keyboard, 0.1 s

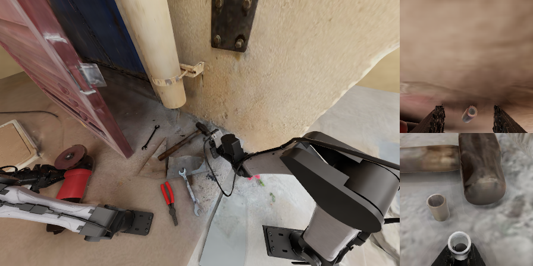R 35 540 319, -48 51 71, 83 0 56, 12. L -706 538 160, 30 88 38, -80 2 59, 39. Camera 849, -4 81 58, 100 5 0

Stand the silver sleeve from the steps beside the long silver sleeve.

R> r5 x4 L> r1
